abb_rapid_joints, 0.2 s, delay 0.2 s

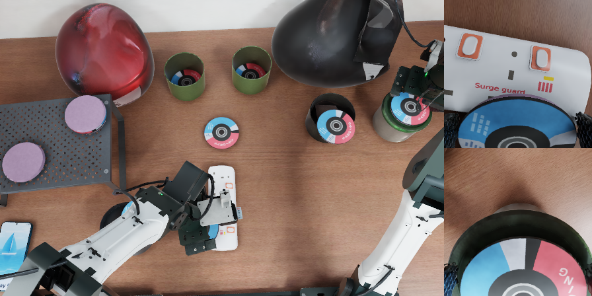R joints -25 135 124 -70 -1 0, 449 -462 111, 15 -7 -99, -44 -90 -1, 91. L joints -36 89 40 -30 18 42, 183 47 44, -3 -37 -93, -99 -14 9, 91. Camera 42 10 909, 36 0 -93, -4 -100 -1
T_ROB_R: MoveAbsJ [-25.5,134.7,124.0,-69.9,-1.1,0.5], vmax, fine, tool0;
T_ROB_R: g_MoveTo 90.9;
T_ROB_L: MoveAbsJ [-36.2,88.6,39.6,-29.8,18.1,42.5], vmax, fine, tool0;
T_ROB_L: g_MoveTo 90.8;

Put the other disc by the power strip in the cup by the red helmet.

T_ROB_R: MoveAbsJ [-25.3,134.3,123.8,-69.6,-0.4,0.3], vmax, fine, tool0;
T_ROB_R: g_MoveTo 91.2;
T_ROB_L: MoveAbsJ [-36.2,88.6,39.6,-29.7,18.0,42.2], vmax, fine, tool0;
T_ROB_L: g_MoveTo 91.2;
